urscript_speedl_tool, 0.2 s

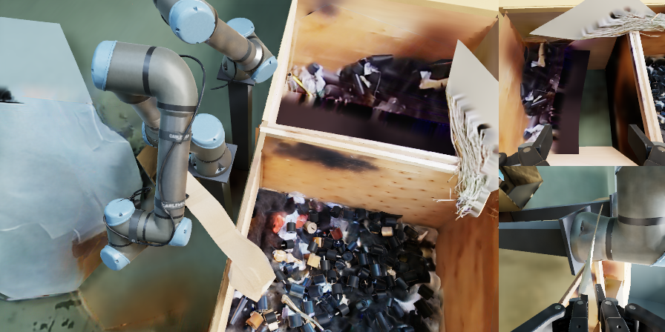R -212 1178 467, 48 45 75, 24 -89 38, 12. L 342 882 1094, 47 88 -11, -23 0 -97, 87. Camera 2229, 0 90 44, 100 0 0

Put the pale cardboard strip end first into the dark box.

speedl(in_tool([0.285, 0.029, 0.007, 0.14, -0.41, 0.18]), a=5) # right
rq_move(255) # right
speedl(in_tool([0.000, 0.000, 0.000, 0.00, 0.00, 0.00]), a=5) # left
rq_move(1) # left
